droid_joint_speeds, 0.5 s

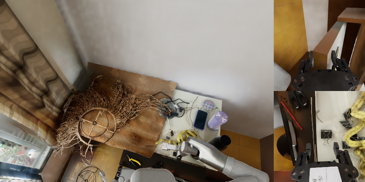R joints 57 70 -87 -127 27 64 34, 256 -215 59, 2 10 -99, 97 -26 0, 50. L joints 37 11 10 -69 -89 4 -35, 215 182 -146, 87 -26 -41, 40 -12 91, 39. Camera 53 44 1311, 49 1 -87, 0 -100 -1

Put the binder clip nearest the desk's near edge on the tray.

[0.06, -0.08, -0.01, 0.08, -0.02, 0.02, 0.06, 0.28, 0.00, 0.00, 0.00, 0.00, 0.00, 0.00, 0.00, 1.00]
